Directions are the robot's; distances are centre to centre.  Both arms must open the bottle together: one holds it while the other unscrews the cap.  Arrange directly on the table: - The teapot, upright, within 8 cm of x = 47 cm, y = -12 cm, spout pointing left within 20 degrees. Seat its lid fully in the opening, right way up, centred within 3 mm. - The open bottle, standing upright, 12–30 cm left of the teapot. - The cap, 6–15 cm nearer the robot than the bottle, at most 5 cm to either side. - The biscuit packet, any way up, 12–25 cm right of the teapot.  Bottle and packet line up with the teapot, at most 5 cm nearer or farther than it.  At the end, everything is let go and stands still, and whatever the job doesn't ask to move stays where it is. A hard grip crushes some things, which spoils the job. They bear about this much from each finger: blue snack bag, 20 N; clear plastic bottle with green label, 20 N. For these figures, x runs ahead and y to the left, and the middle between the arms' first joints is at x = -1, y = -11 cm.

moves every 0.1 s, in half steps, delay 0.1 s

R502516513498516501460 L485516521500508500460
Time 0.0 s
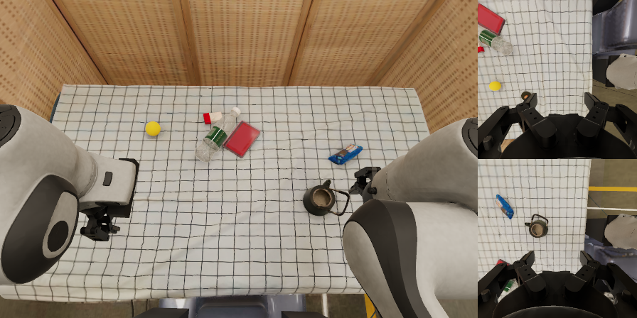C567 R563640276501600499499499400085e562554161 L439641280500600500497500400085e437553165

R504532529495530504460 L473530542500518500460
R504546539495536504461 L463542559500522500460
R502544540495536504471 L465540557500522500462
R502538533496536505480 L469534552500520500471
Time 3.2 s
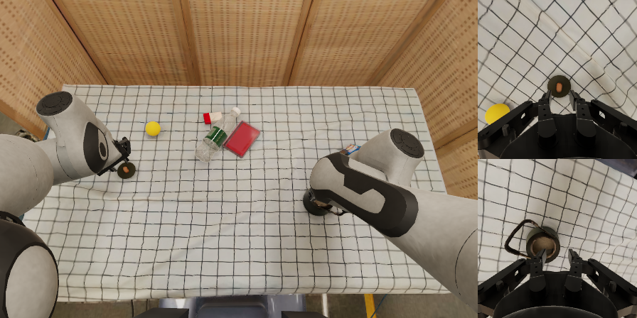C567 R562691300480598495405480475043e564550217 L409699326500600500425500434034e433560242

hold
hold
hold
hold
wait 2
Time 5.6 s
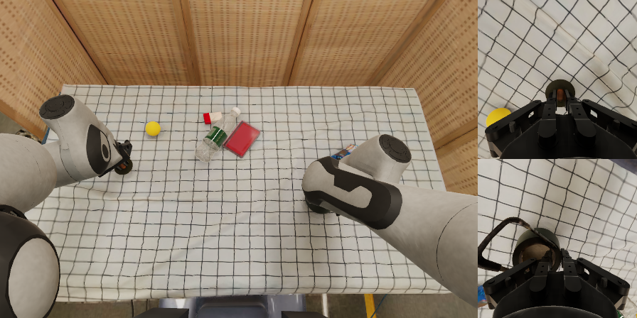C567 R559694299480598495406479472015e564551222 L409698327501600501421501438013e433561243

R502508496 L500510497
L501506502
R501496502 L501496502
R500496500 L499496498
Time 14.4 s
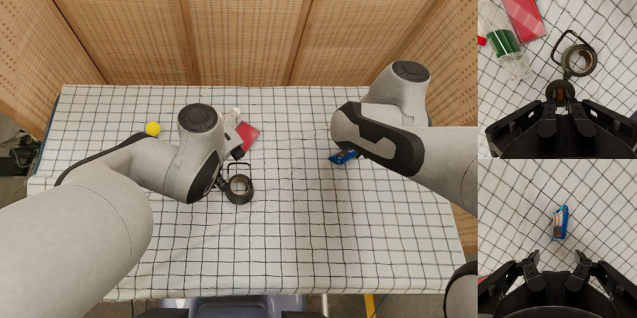C567 R589687338501600499560499420066e574561239 L488686311499600500567500426013e451552224

R531526512 L541504495500480500490
R515522511 L529504496500492500490
R511522509 L526504498
R516526505 L531506495
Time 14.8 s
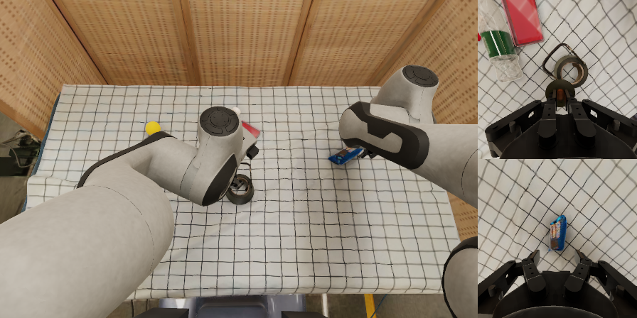C567 R593691340500600499560499420066e576564242 L493686310499600500572500430013e453553225

R516524505 L528506497
R508518504 L517504500
R504516502 L514504499
R504514502 L513504498
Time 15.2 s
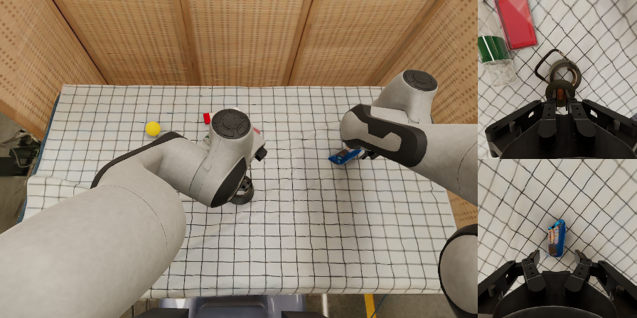C567 R595695340500600499560499420066e577566245 L498687308499600500572500430013e455554226

R504514502 L514504499
R502516503 L516504501
R501516502 L514506499
R501510502 L510504500
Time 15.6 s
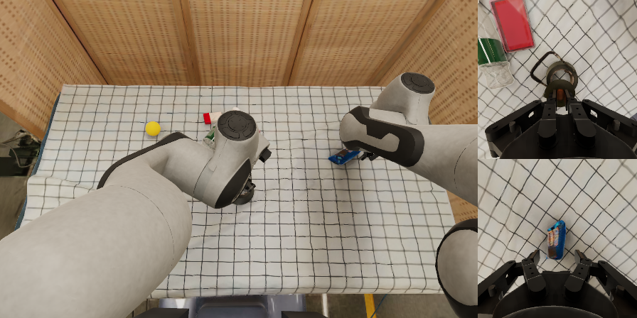C567 R595698340500600499560499420066e578567246 L501687308499600500572500430013e455554226

hold
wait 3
R498528504500512500500 L509510506
R497552510500524500500 L517518513
R495566511502520499500 L517528510
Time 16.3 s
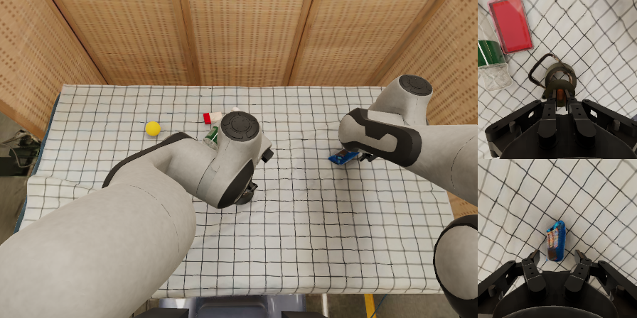C567 R595703341500600499553499415066e578569248 L502689309499600500571501430013e457555228

R499556508503512500500 L510532507
R500532503 L503530500
R503522500 L503530500
R500512503500500500478 L503528500
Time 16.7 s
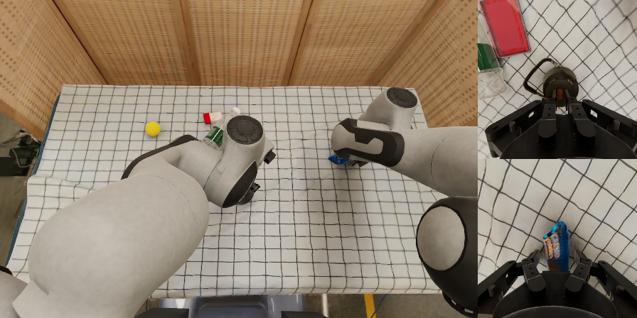C567 R595712341500600500549500413064e579574253 L503696310499600500571501430013e460558232

R500506503500500500478 L503524500
R500500503500500500482 L503516500
R500500500500500500491 L503510500
L502506499
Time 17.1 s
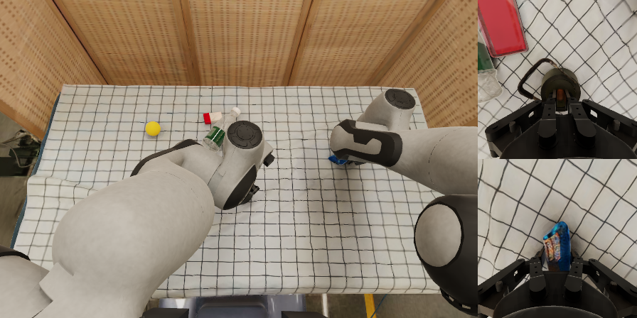C567 R595712342500600500549500413044e579574253 L503699310499600500572501430013e461559234

L502506499
R500488500 L502506499
R500476500 L502506499
R500468500 L502506499
R499470498 L502506499
R498480497 L502506499
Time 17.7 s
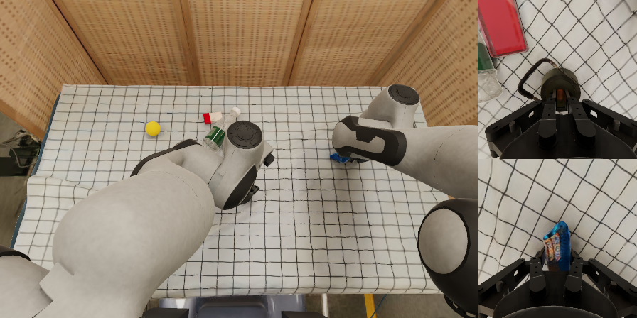C567 R595707342501600500549500413044e578572251 L503699310499600500572501430013e461559234

R499484498 L502506499
R497484500 L502506499
R497484500 L502506499
R497484500 L502506499
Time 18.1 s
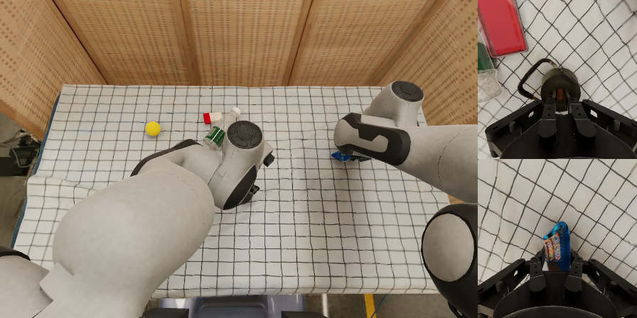C567 R595704342501600500549500413044e578571250 L503699310499600500572501430013e461559234

R499484498 L502506499
R499490498 L502506499
R499496498 L502506499
L502506499
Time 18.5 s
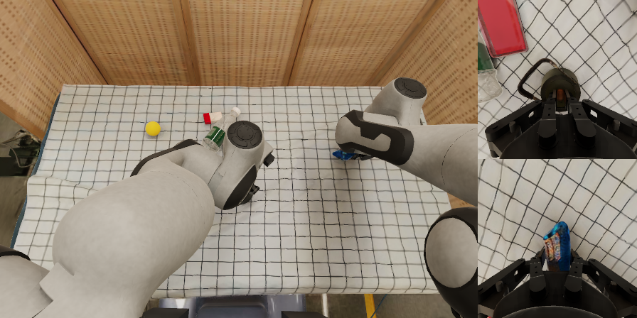C567 R595702342501600500549500413044e578570249 L503699310499600500572501430013e461559234

L502506499
L502506499
L502506499
L502506499
L502506499
L502504499499498498516
